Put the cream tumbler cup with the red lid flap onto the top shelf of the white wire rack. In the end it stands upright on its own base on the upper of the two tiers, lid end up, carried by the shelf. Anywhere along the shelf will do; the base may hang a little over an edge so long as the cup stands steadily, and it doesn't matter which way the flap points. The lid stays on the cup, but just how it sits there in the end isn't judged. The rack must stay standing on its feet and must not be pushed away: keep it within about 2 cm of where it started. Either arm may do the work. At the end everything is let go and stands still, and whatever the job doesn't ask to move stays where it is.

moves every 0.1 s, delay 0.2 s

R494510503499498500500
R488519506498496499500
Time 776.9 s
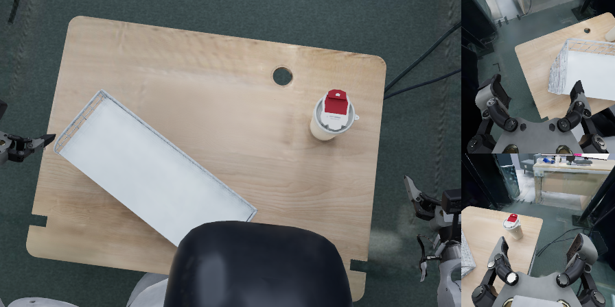C581 R599761289492528596599495510121e572744159 L403764317540555574588500452121e406744201

R483527508498493499500
R481530509498491499500
R484527508497492499500
R484526509497491499500
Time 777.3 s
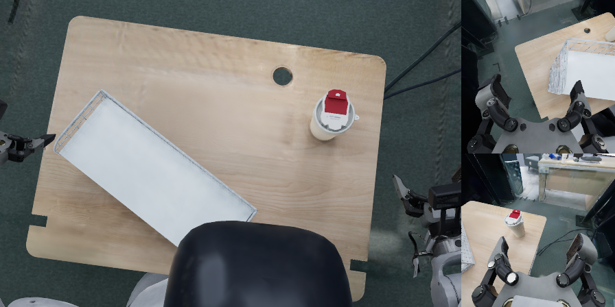C581 R594769291485531594598494518121e573745161 L403764317540555574588500452121e406744201

R482528511497490499500
R481531511496489498500
R488519507497493499500
R489518508497493499500
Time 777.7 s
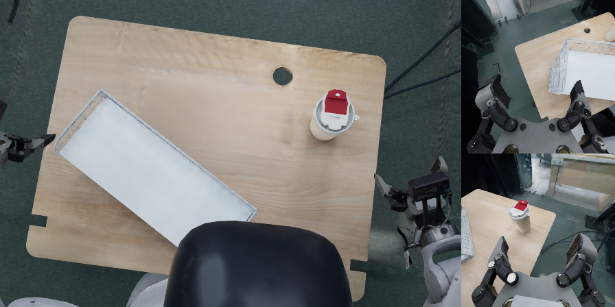C581 R586781296472536589594494532121e579748167 L403764317540555574588500452121e406744201

R484525510497490498500e522501518
R481530512496488498500e526501523
R489520507497492498500
R489518509498493498500
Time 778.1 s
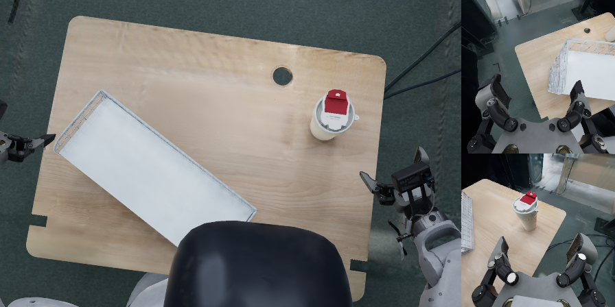C581 R581790299462540584590494543121e584749173 L403764317540555574588500452121e406744201

R483524512497492499500
R481526513497491499500e517502527
R488516510498494499500e518498520
R492514509498496498500
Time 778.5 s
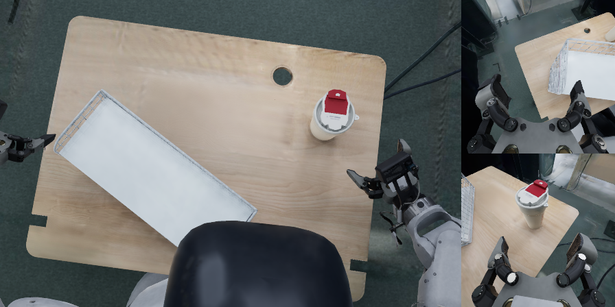C581 R574798303454543578585495553121e589750181 L403764317540555574588500452121e406744201

R491513510499497499500
R490511510499497500500
R492509508e506500513
R494507507500498500500e508498511
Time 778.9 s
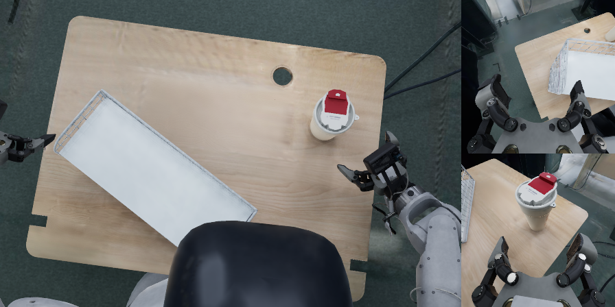C581 R571803307451545574582495557121e592750187 L403764317540555574588500452121e406744201

R496507504
R497506504
R496505504499499499500
R495505504
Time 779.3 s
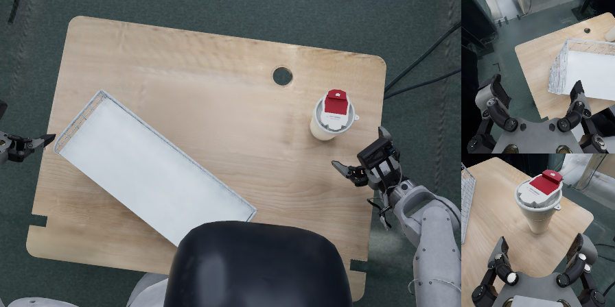C581 R569805309450545574581494559121e594750191 L403764317540555574588500452121e406744201

R496505504500498500500e505498508
R497504502e506498506
R501503501
hold
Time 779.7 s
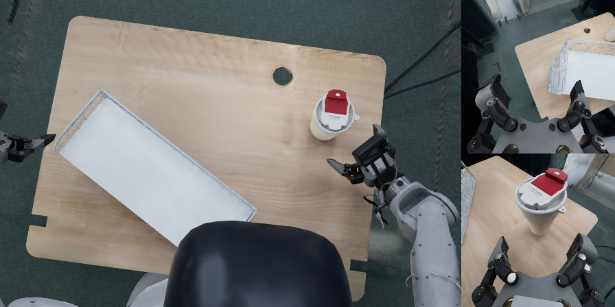C581 R567807310448546572579495560121e594751193 L403764317540555574588500452121e406744201

hold
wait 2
R493506511
R486512521
R481511524
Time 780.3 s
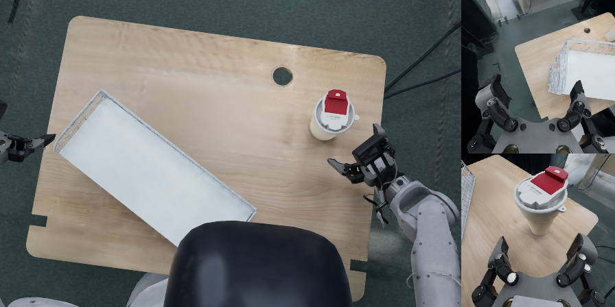C581 R566809313449546572579494560121e593751197 L403764317540555574588500452121e406744201

R488506515
R490505512
R491507512
R489506512
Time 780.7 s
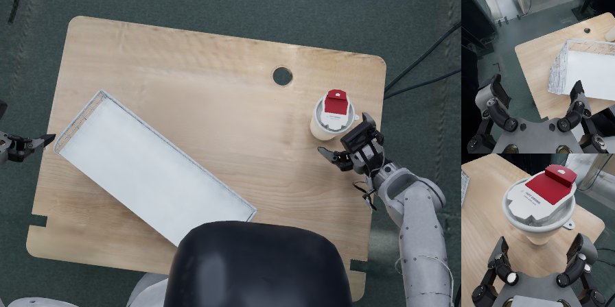C581 R562812319449546572580494560121e590753203 L403764317540555574588500452121e406744201

R491504510
R493503508
R494503507
R495503506
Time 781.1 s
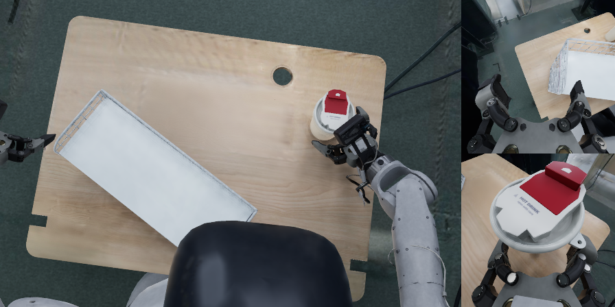C581 R559814323448546572579494560121e588754207 L403764317540555574588500452121e406744201

R494503505
R494503506
R495502505
R497501503
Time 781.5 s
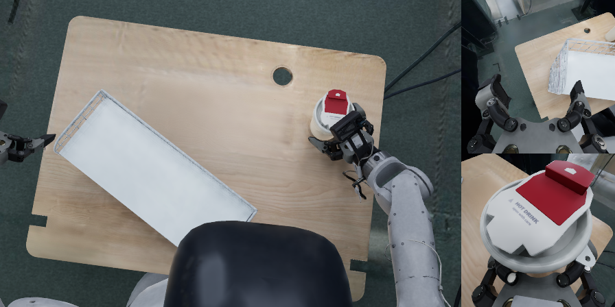C581 R557816325448546572579494560121e587754209 L403764317540555574588500452121e406744201

R499500500
hold
hold
hold
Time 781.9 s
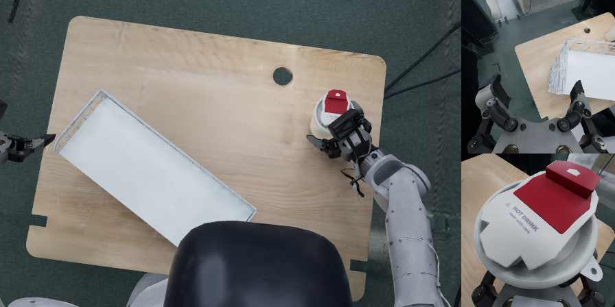C581 R557816325448546572580494560121e586754211 L403764317540555574588500452121e406744201

hold
R499500500500500500460
R500500500500500500460
R500500500500500500460
R500500500500500500460
R500500500500500500460
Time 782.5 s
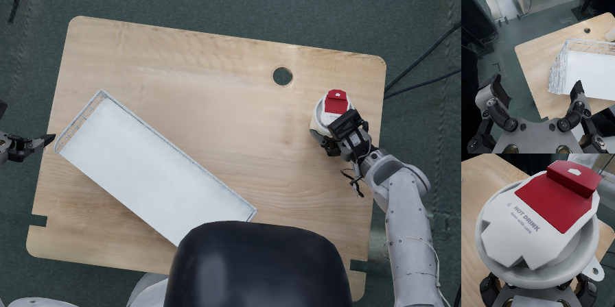C581 R557816325448546572580494560088e586754210 L403764317540555574588500452121e406744201

R500500500500500500460
R500500500500500500460
R500491500
R500482500
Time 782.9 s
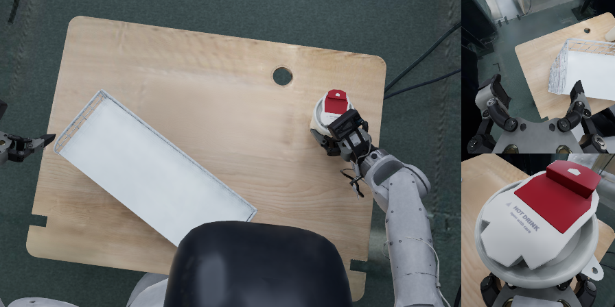C581 R557816325448546572580495560088e587754209 L403764317540555574588500452121e406744201

R499469501
R499461501
R493456497
R490455493501499500490
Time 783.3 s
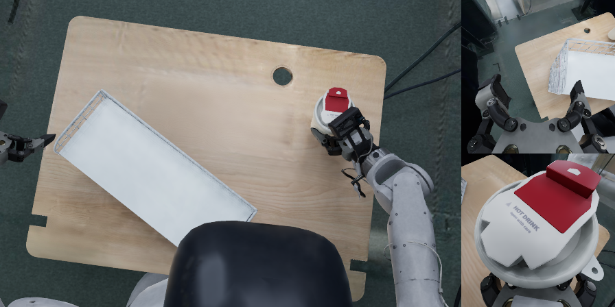C581 R556807325449547572580495560088e587754206 L403764317540555574588500452121e406744201

R488462492501497500490
R490471494502496500490
R495485497
R499493499
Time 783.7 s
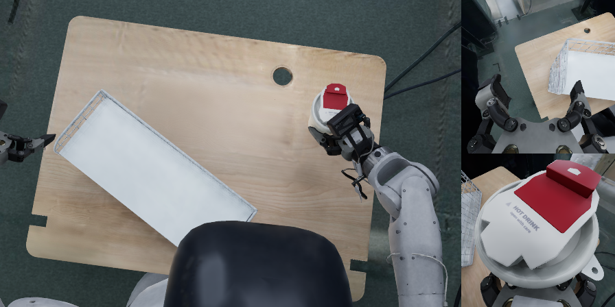C581 R552793322446547570578495563087e588754201 L403764317540555574588500452121e406744201

R501497500
R500497501
R500497502
R500497502
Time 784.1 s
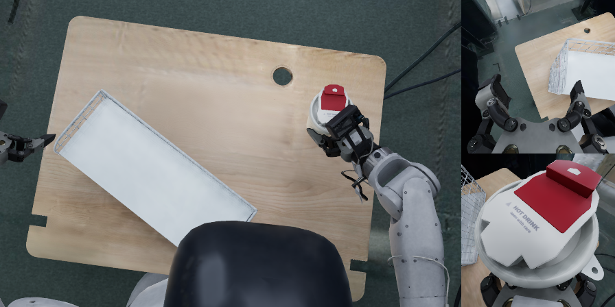C581 R551792321446547570577495563087e589754200 L403764317540555574588500452121e406744201

R500497501
R500498501
hold
hold
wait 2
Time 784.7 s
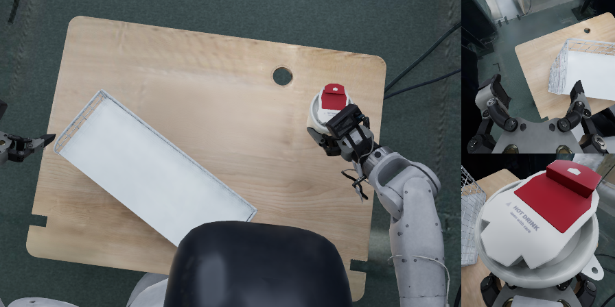C581 R551791321445547570577495564087e589754200 L403764317540555574588500452121e406744201

R494491495500498500490
R488483491500496500490
R480472486500493500490
R477467482500492500490
R473461479501489500490
R471459477501487500490
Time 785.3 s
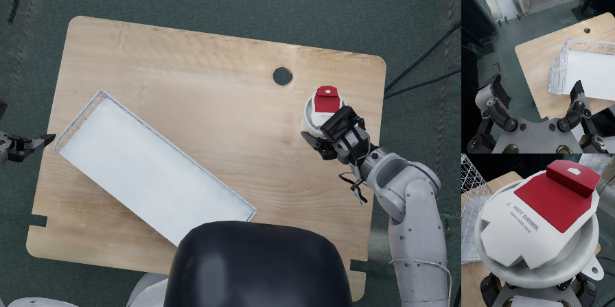C581 R543780316439547564570495571087e591752199 L403764317540555574588500452121e406744201

R470458478501487499490e518491506
R470458478501486499490e519490511
R470459477501485499490
R469459477501485499490
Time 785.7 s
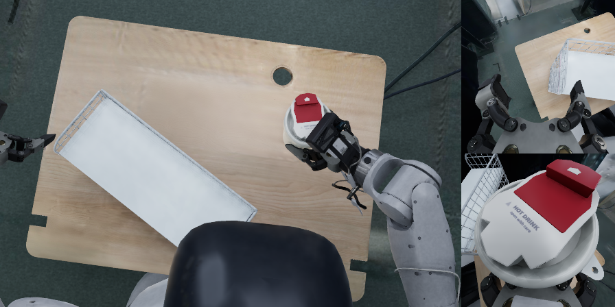C581 R532765308429546553557496582087e595750201 L403764317540555574588500452121e406744201

R466462476501485499490
R464465474501485500490
R468474476501488500490
R471481479501490500490
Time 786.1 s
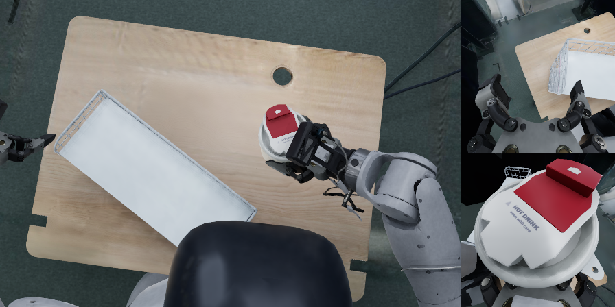C581 R518749297418546535537495593087e599748208 L403764317540555574588500452121e406744201

R472485480500490500490e500497516
R470487479500490500490e498498516
R470491478501491499490
R470492477501491500490
